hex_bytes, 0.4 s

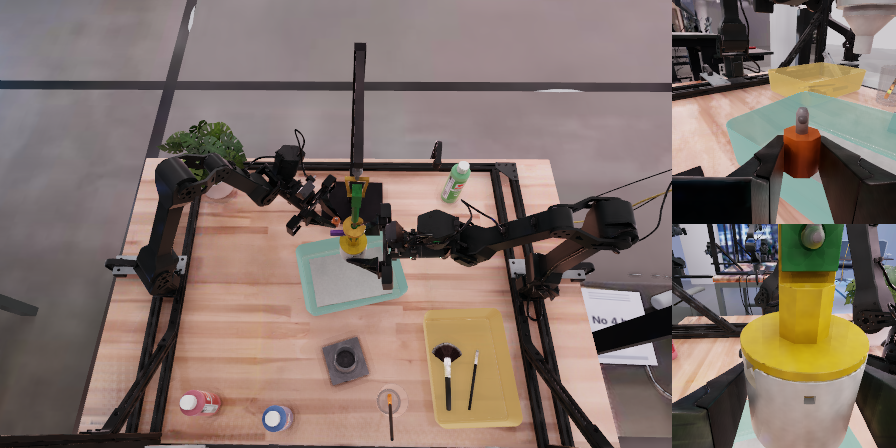R 26 815 329, -99 15 4, 4 0 100, 58. L -13 920 440, 80 10 -59, -59 0 -80, 20. Camera 1025, -1 90 43, 100 1 0

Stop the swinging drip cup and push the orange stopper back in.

8008008008008008006EF80D922A5D819866802EB0
